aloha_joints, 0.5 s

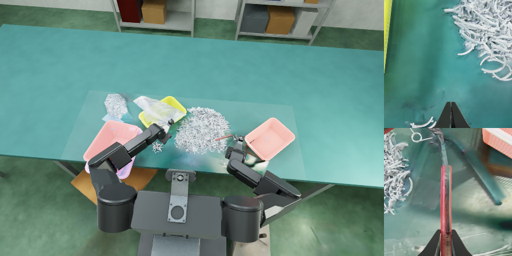R joints -31 42 61 -112 -48 -75 58, 408 -265 94, 49 -14 -86, -28 -96 0, 9. L joints 42 -31 -59 83 50 6 -67, 492 141 58, 27 -20 -94, -60 -80 0, 0. Camera -134 -37 1229, 52 2 -85, 8 -100 2
[0.727, -0.535, -1.027, 1.449, 0.877, 0.101, -1.176, 0.00, -0.535, 0.741, 1.068, -1.962, -0.831, -1.304, 1.018, 0.09]

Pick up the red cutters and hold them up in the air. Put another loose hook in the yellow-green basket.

[0.739, -0.546, -1.021, 1.457, 0.889, 0.096, -1.174, 0.00, -0.556, 0.747, 1.080, -1.983, -0.792, -1.319, 1.065, 0.00]
